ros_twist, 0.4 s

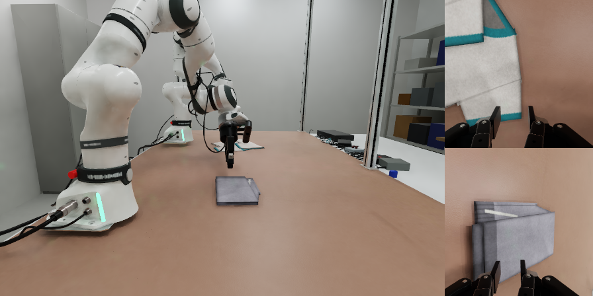R 327 -213 73, 6 -71 -70, 7 -70 71, 30. L 291 304 72, 0 0 -100, 17 -99 0, 39. Camera 331 -1159 340, -4 98 -21, 100 4 0

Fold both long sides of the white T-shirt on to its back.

right_twist: {linear: {x: 0.001, y: 0.005, z: 0.009}, angular: {x: 0.00, y: 0.00, z: 0.00}}
right_gripper: {position: 0.030}
left_twist: {linear: {x: 0.000, y: 0.000, z: 0.000}, angular: {x: 0.00, y: 0.00, z: 0.00}}
left_gripper: {position: 0.040}
